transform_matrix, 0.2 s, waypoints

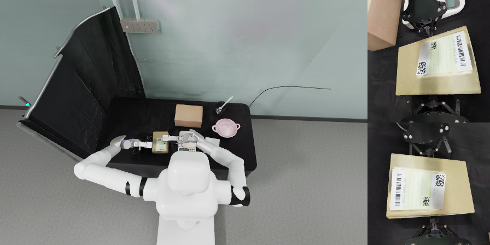R 416 152 36, 18 62 -77, 96 6 27, 0. L 404 289 36, 42 -57 -71, -88 -6 -47, 0. Camera -150 8 1377, 49 3 -87, 9 -100 1
right matrix: -0.217 0.960 0.178 0.416 0.784 0.063 0.618 0.152 0.582 0.273 -0.766 0.036; gripper: 0.000
left matrix: -0.226 -0.881 0.416 0.404 -0.817 -0.061 -0.573 0.289 0.530 -0.469 -0.706 0.036; gripper: 0.000

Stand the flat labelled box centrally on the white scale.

right matrix: -0.228 0.958 0.175 0.416 0.773 0.068 0.631 0.157 0.593 0.279 -0.755 0.072
left matrix: -0.239 -0.877 0.417 0.406 -0.807 -0.059 -0.587 0.282 0.540 -0.477 -0.694 0.072
